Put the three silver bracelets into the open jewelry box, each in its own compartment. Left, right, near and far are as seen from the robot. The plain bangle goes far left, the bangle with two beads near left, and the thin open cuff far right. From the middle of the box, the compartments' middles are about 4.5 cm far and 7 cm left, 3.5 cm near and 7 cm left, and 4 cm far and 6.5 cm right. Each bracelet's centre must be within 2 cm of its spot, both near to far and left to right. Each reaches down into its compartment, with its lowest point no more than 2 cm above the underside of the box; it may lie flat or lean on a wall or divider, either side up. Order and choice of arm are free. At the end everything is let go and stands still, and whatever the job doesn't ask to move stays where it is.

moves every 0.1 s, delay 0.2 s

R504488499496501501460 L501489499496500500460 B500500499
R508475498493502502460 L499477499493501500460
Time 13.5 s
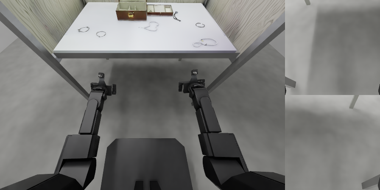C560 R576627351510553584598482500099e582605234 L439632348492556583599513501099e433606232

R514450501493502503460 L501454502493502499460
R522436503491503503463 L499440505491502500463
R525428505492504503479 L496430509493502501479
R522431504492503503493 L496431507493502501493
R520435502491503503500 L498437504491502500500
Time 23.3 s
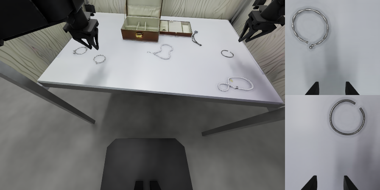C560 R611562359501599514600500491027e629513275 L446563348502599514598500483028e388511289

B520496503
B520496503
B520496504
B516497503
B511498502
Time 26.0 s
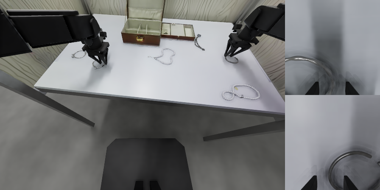C560 R619588361498600500599502488027e626517286 L452590350500600499599500483028e404514296

R500501502 L502502501
R500501501 L503502500
R499503501 L503503499e505494503
R499503500e497495503 L503504499e505493503
R499504500e496494504 L502503499
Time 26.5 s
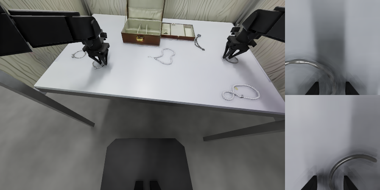C560 R619589361500600500599500488027e625516287 L453590350501600500599499484028e405513296

R501502500 L503504499
R499503500 L503504499
R499502500 L502504499
R499502500 L502504499
R499502500 L502504499
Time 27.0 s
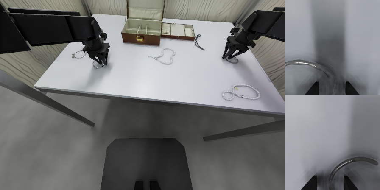C560 R619590361500600500599500488027e625515287 L452590350500600500599500483028e406511297

R499502499 L502502500
R499502499 L502502500
R499502499 L502503500
R499502499 L501503500
L501502499
L501503499
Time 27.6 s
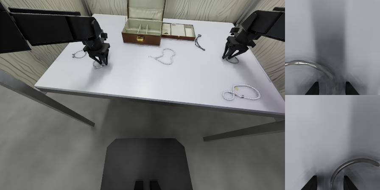C560 R619590361500600500599500488027e625515287 L453590351500600500598500482028e406511297

L501502499
L501501499500500500472
L501500499500500500472
L501499497499501500485
L501500497
R500501500 L501500497
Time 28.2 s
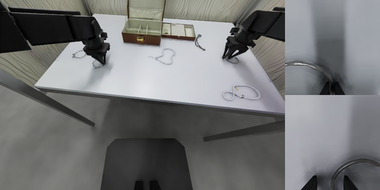C560 R619590361500600500599500488027e624514287 L453590351500600501599501483006e406511297

L501500497
Re497493503 L505487501501501498496e501489499
Re496492503 L508475505503501497496e499484497
R501503499 L509462512507501497496
L514459511507501495496
L515459510507501494496
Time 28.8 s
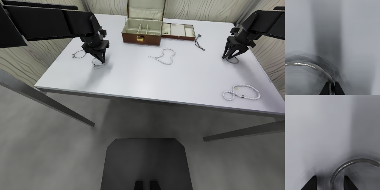C560 R619590361500600500599500488027e624513288 L454584353502600503599499483006e406507297

R500502500 L518462513507501494496
R500502499 L520465516508501494496
R499502499 L523467519508501494496
L527474524508500494496
Re497494503 L527479530508499494496
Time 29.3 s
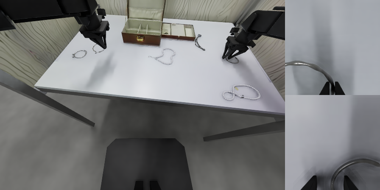C560 R619590361500600500599500488027e623512288 L462569359510599513598492481006e408502297

Re496494503 L527485529507499494496
R501502499 L527491529506499494496
R501502499 L527495529505499494496
R500502499 L527501528504499495496
R500502499 L527501528504499495496
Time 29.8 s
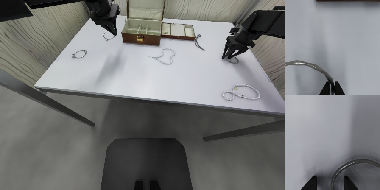C560 R619590361500600500599500488028e623511289 L475562373518595526597487479006e417502302

R500502499 L526500529505499494496
R501502499 L523499527505498494496e521515511
R501502499 L513501518503498496496
R501502499 L511501515502498497496
R501502499e497495502 L510500515502498497496
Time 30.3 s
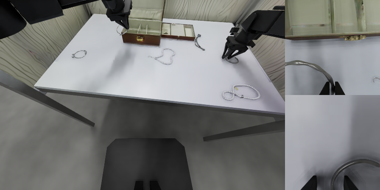C560 R619590361500600500599500488028e623511289 L488562384525591532596482478006e428506308

R501503499e497495503 L512499515503499497496
R501503498 L511501511502500497496
R501503498 L507502509
R501503498 L504501509501498498496
R502502499 L505500508
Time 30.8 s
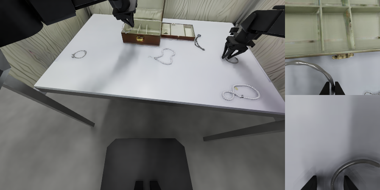C560 R619590361500600500599500489028e622510289 L493562389528589535595480477006e433508310

R502502499 L506501507501500498496
R501503499 L506501507
R501503498 L504502507501499498496
R501503498 L502501504
R501503498 L501502502
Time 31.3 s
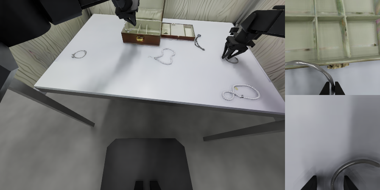C560 R619590361500600500599500489028e622510289 L495561392529588537595478477005e436508311

R502502499
R502503499
R501503499
R501503498
R501503498
R501503498
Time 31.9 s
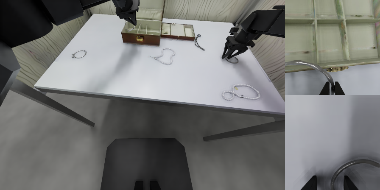C560 R619590361500600500599500489028e622510289 L495562393530588537595478478005e437509311

R501502499
R502502499
R501502499500501500472
R501501498500501500472
R501501498499500500485
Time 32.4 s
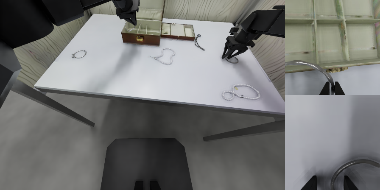C560 R619590362500600501599500489015e622510289 L495562393530588538595477478005e437509311

R502500497
R502500498
R502500498
R497487497502501501496
R492474497504501502496
R484454496508500504496
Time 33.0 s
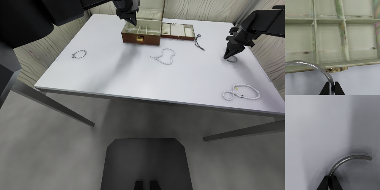C560 R618590361501600500599499487004e623508288 L495562393530588538595477478005e437509311

R482438500511501505496
R471436499513500507496
R461444497513500507496
R457462493511498506496
R459473492510498505496
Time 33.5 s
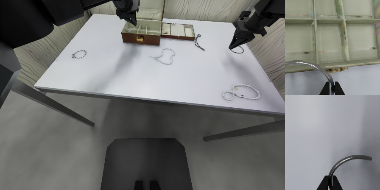C560 R608570359495599513599507485004e628501281 L495562393530588538595477478005e437509311

R462479491508499505496
R476482495505499504496
R476483496506499503496
R472484497508501503496e503505497
R459484492508498505496e502508500
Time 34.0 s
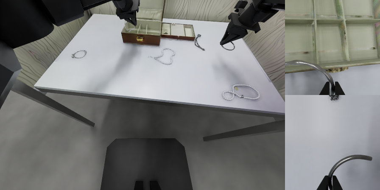C560 R593565356491597523598513484004e630499278 L495562393530588538595477478005e437509311

R472490495505498504496
R473493493504498503496
R468491495506500503496
R459490492506498504496
R468491494504497503496e497512507
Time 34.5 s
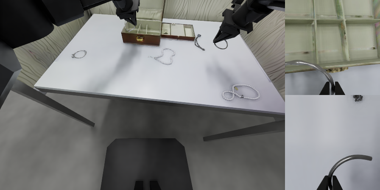C560 R580562353487594533597518485004e630502279 L495562393530588538595477478005e437509311

R476491495504498503496e499514505
R482492498505501503496
R480491496504499503496
R480491497504498502496
R485492497503499502496
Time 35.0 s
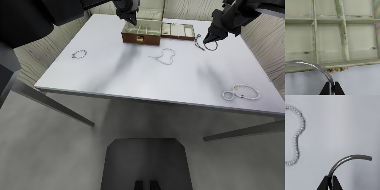C560 R568561351484591538597522487004e628507282 L495562393530588538595477478005e437509311

R488493498
R490493498e499509503
R491493499502500502496e499510503
R490494500504500502496
R491492498503500502496
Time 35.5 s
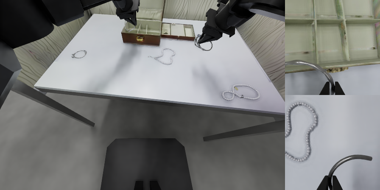C560 R563560350483590540596524488004e627509285 L495562393530588538595477478005e437509311

R493492499
R496493500
R499494501
R499494501
R499494501
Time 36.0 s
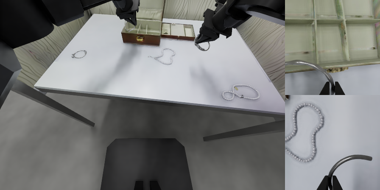C560 R560560349482589541596525488004e626511285 L495562393530588538595477478005e437509311

R499494501
R499495501
R500496500
R500497500
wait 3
B506498500
B511497501
B515496501
B519496501
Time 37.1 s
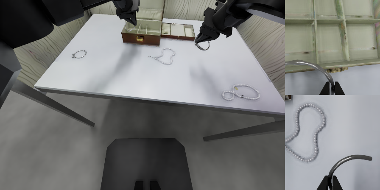C560 R560559350481589542596526489004e626511286 L495562393530588538595477478005e437509312

B520495502
B520495502
B520495502
B520495501
B520495501
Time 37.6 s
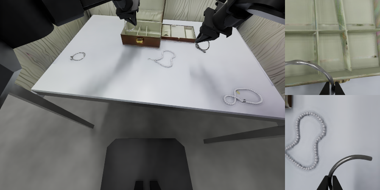C560 R560562354481589542596526489004e627514291 L495565397529588538595477478005e437512315

B520495502
B520495502
B520495502
B520495502
B520495501
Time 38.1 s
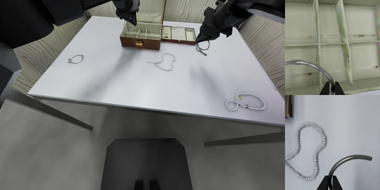C560 R555559351481589542596526489004e622512287 L491562395530588538595477478005e433510313

B520495501
B520495502
B519495502
B519495502
B519495501
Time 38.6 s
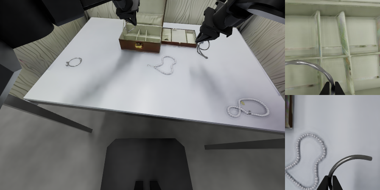C560 R555561350481589542596526488004e621513286 L491564394530588538595477477005e432511313

B520495501
B520495502
B520495502
B520495502
B520495502
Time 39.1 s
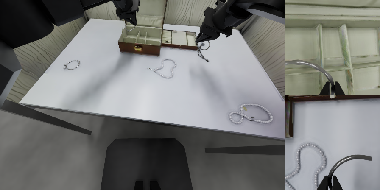C561 R552562351481589542596526489004e619514287 L487565394529588538595477478005e429512312

B515496501
B510497500
B506498500
hold
hold
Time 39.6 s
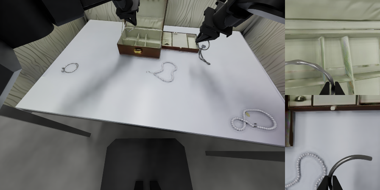C559 R550560350481589542596526489004e616512286 L485562393530588538595477478005e427510312

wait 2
L499506503
L499513505
L497523508500499501496
L497529510
L495529509
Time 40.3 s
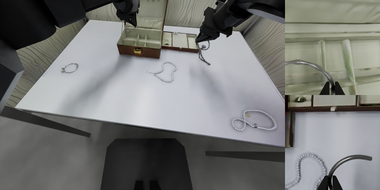C559 R550560349481589542596526489004e616512286 L485566395530587538595477477005e428512312

L493526507
L491521505
L493513503
L496511502
L499510501
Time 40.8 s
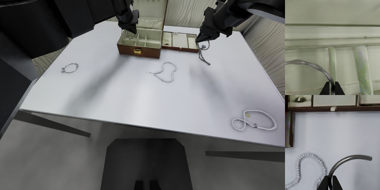C559 R550560349481589542596526489004e616512286 L484576398530587538595477478005e432518313

L499512501
L498513500
L497512501e500509500
L497511501
L501510500
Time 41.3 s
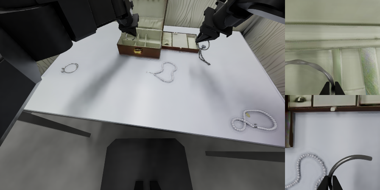C559 R550560349481589542596526489004e616512286 L483580399528588539595479477005e433520313

L501505500
hold
hold
hold
hold
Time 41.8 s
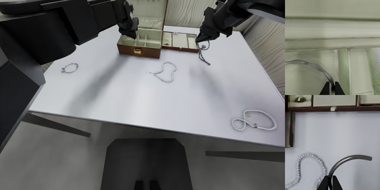C559 R550560349481589542596526489004e615512287 L483583399529588538595478478005e433522313

R494501504 L500499500501500500514
R487501508 L500499500501500500508
R478501514 L499487500500501500506
R473501517 L497474501
R476502517 L492462499
R480501516 L489451498502499500500
R484502514 L485454495
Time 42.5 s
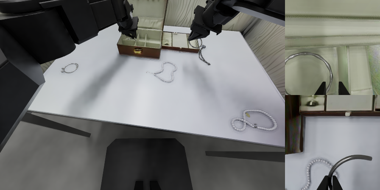C559 R540560354481589542596526490004e609512293 L483579398528589537595479478013e431520313

R484502514 L479469487500499502500
R483502514 L476480477498498503500
R483502514 L475484474498499503500e462495487
R483502514 L474486473498499503500e463496486
R484502514 L476488473498498501500
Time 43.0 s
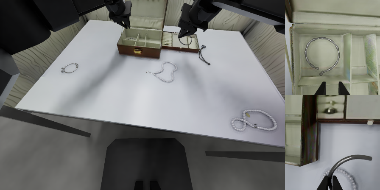C559 R532560360480589541596526489004e600512299 L472566391523591535597482483013e420513309

R483502514 L475491471497499502500
R484502515 L472490474498499503500
R484502515 L470490475499498503500
R485502515 L469494474498498503500
R485502516 L469498473497499504500
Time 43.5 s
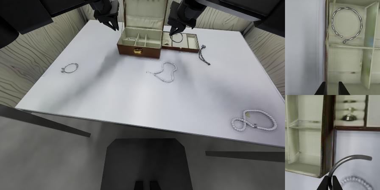C559 R523560365480589541596527489004e591513304 L459563380518593532598484490013e405511303

R485502516 L469499474497498504500
R485502516 L469498475498498504500
R486503516 L468498475498498504500
R486503517 L466499474498497504500
R487504517 L467499475498497503500
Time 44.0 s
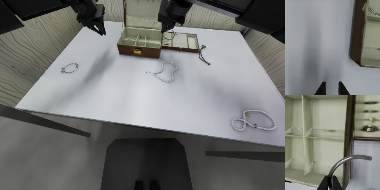C559 R514561372479589541596527489004e582512309 L445564368512596526599488495013e393509294

R487503517 L467499474497498503500
R488503517 L467499475497497504500
R489503518e477504507 L467499475498497504500
R489504518e476505506 L468499475498498504500
R486507516 L466500474498497504500
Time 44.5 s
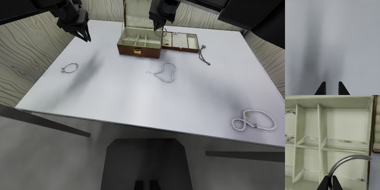C559 R507561379481589542596526490004e572512312 L430565358507598521600492501013e383507285

R487507515 L469500476498497504500
R494506511 L480499483499498503500e490488484
R497506509 L484498486499499502500e493487487
R497506509 L485497486498499502500
R495506509 L482499486
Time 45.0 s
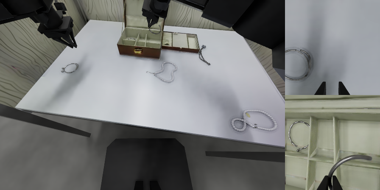C559 R501561385480588542596527489004e564512314 L418565349502598517600497506013e377505277

R496506507 L485501487499499502500
R498507506 L488499488
R500506505 L491498491500500502500
R499506504 L491499491e497488492
R498506504 L491499492499499501500e498487492
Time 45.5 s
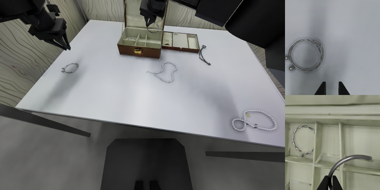C559 R499562388479589542595528489004e560512314 L413566345500599515600499508013e375503273

R498505504 L490497491
R498505504 L490499492
R500505503 L491501492
R501504501 L495499494
R502504501 L498499496
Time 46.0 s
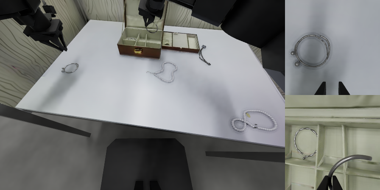C559 R498562389480589542595527488004e557512314 L410566343499599514600500509013e374501271

R502504501 L498499496
R501504500 L498499496
R500503500 L498499496
L498499497
L498499498
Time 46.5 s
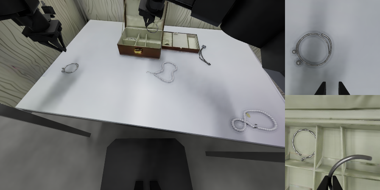C559 R498562389481589542596526488004e557512314 L410566343499599514600500508013e374501271

hold
hold
hold
hold
R501503501 L499513503497500500521
R502505502 L499525505494500500521
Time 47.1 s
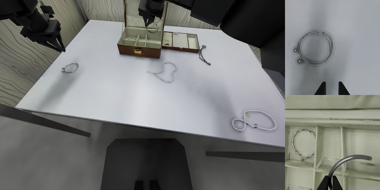C559 R498562389481589542596526489004e557512314 L409565342499599514600500508013e374501271

R503508502 L498537508492499500513
R503511502499501500496 L499544509490499500500
R504512502 L501541508490499499500
R504513503 L499533508494498500500
R503514504 L499528506497498500500
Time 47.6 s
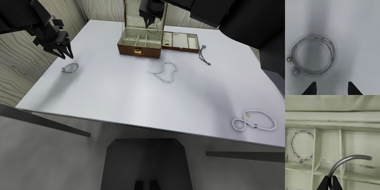C559 R499564390481589542596526488004e557513314 L409579344499600504600501507033e376505275

R504515504499502500496 L501523503
R504515503 L502520502
R504514503 L503515502
R505514503 L503513502e507501509
R505516502 L504512502e507500508
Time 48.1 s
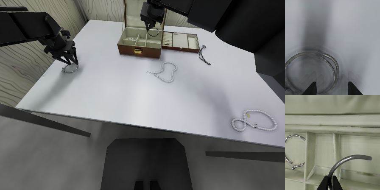C559 R501569393481589542596526487004e556516315 L407587345499600503600501508033e378508279

R504516501 L502509502
R504516500 L503502506
R504515500 L503503505
R504516500 L503503505
R505516501 L503504504
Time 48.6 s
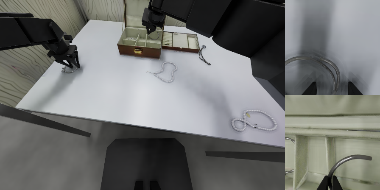C559 R502575393481589542596526487004e556519315 L407590344499600501600501508033e379509280

R504512500 L504504504
R504510500 L504504504
R502509500 L504504504
R503511500 L504504504
R502512500 L504505504
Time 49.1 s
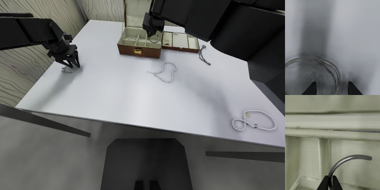C559 R503579394481589542596526487004e556522315 L407590345499600502600501508033e379509280

R502512500 L503505504
R501512500 L503506502
R500509499 L501504500
R500506498 L500503500
R500503499 L500503500
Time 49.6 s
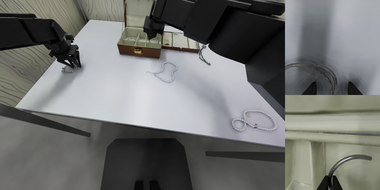C559 R503583394482589542596526487004e556524315 L408591345499600501600501508033e380509281

R499503499 L500503500
R500503499 L500503500
R500503499 L500503500
R500503499 L500503500
R499502499 L500503500
L500503500
L500503500
L500503500
